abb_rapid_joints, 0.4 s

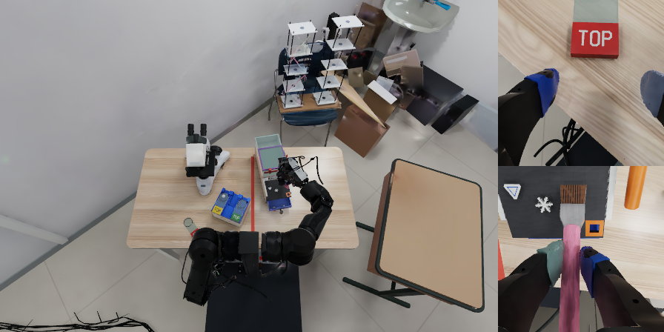R joints 67 32 -68 66 69 -22 -81, 353 -155 192, -1 0 -100, 17 -98 0, 13. L joints 35 -14 14 82 -52 34 -32, 114 264 35, 64 52 -57, 63 -78 0, 63. Camera -167 -11 1354, 47 2 -88, 1 -100 -2
T_ROB_R: MoveAbsJ [66.6,32.5,-68.3,66.0,68.8,-21.7,-80.8], vmax, fine, tool0;
T_ROB_R: g_MoveTo 12.6;
T_ROB_L: MoveAbsJ [34.9,-14.0,14.1,81.6,-51.6,33.7,-32.3], vmax, fine, tool0;
T_ROB_L: g_MoveTo 63.3;

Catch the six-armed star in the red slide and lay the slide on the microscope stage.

T_ROB_R: g_MoveTo 0.0;
T_ROB_L: MoveAbsJ [28.6,-16.0,12.8,74.6,-53.0,30.2,-30.0], vmax, fine, tool0;
T_ROB_L: g_MoveTo 64.0;
